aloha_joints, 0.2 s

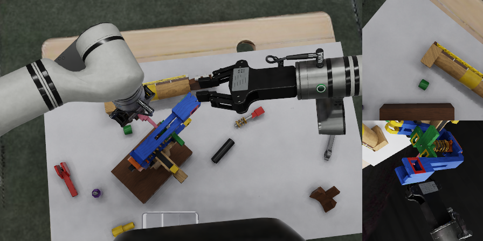R joints 28 66 -131 -87 156 51 104, 312 -44 399, 10 94 -32, -88 23 41, 22. L joints -72 -94 140 74 104 80 74, 327 83 222, 0 0 -100, 64 -77 0, 10. Camera 147 14 1018, 19 -2 -98, -11 -99 0
[-1.261, -1.638, 2.437, 1.287, 1.808, 1.396, 1.291, 0.16, 0.490, 1.155, -2.281, -1.523, 2.722, 0.885, 1.818, 0.34]

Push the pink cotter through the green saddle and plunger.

[-1.262, -1.641, 2.437, 1.291, 1.809, 1.396, 1.288, 0.00, 0.490, 1.155, -2.281, -1.523, 2.722, 0.885, 1.818, 0.34]
